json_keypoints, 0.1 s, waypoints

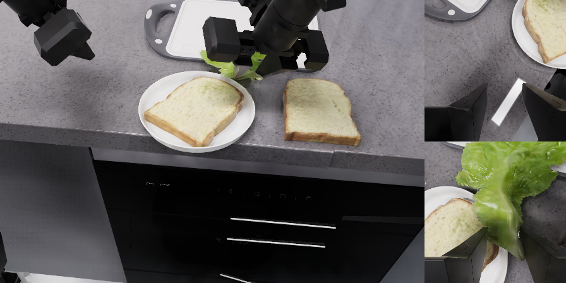R 336 -22 51, 26 32 -91, 32 -92 -23, 32. L 295 222 104, 28 -39 -88, -82 -57 -1, 35. Camera -177 6 420, 69 3 -72, 8 -100 3
{"right": {"points": [304.9, -60.0, 160.0, 327.5, 2.3, 56.7, 344.0, -45.5, 44.6]}, "left": {"points": [261.4, 268.5, 209.5, 272.8, 205.8, 104.2, 318.0, 237.4, 104.7]}}

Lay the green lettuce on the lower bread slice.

{"right": {"points": [287.3, -44.0, 166.7, 316.8, 11.6, 61.4, 333.2, -36.3, 53.2]}, "left": {"points": [261.4, 267.8, 209.7, 273.2, 205.6, 104.2, 317.5, 237.1, 104.6]}}
